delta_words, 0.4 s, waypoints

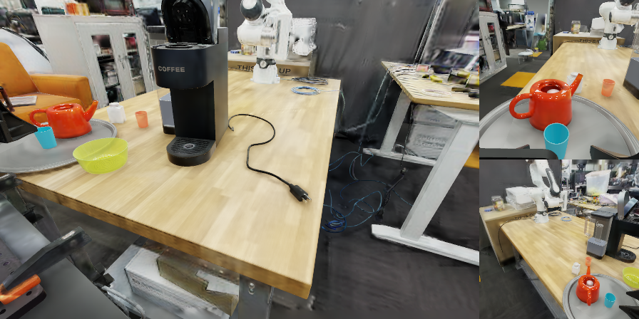R -544 242 544, 23 10 97, 97 -2 -23, 74. Camera 323, 1 51 86, 100 -2 0

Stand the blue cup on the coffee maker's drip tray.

R right 7 down 48 away 64 tipaway 0 close 1
